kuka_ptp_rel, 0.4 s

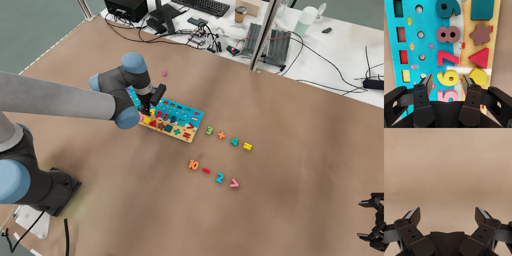R joints -190 -103 130 -118 -90 79, 373 -463 159, 0 1 -100, -100 -1 0, 85. L joints -213 -71 121 -140 -90 53, 487 377 43, 1 0 -100, -100 -7 -1, 47. Camera 156 -2 760, 40 20 -89, 44 -90 0

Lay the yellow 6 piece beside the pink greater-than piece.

R: GRIP(85.0)
L: PTP_REL {A1 0.02, A2 1.34, A3 0.41, A4 -1.75, A5 0.00, A6 0.02}
L: GRIP(47.0)
